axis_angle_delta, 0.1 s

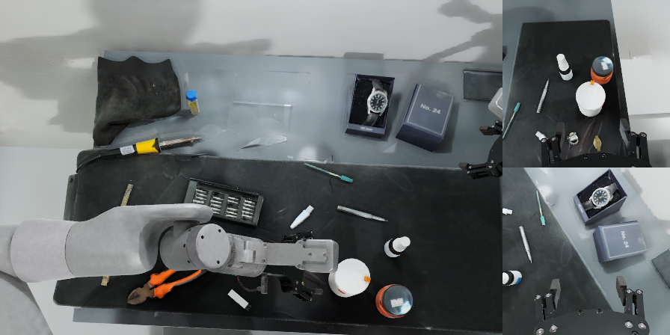R 460 -391 202, 29 50 -82, 86 -50 0, 71. L 246 -108 207, 1 -71 -71, -100 -1 0, 71. Camera 142 -10 1208, 26 1 -97, 4 -100 0

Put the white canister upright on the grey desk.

right position: 0.0 0.0 0.0; rotation: 0.99 0.01 0.17 0.1
left position: 0.0 -0.4 -2.4; rotation: 0.19 -0.75 0.63 0.2
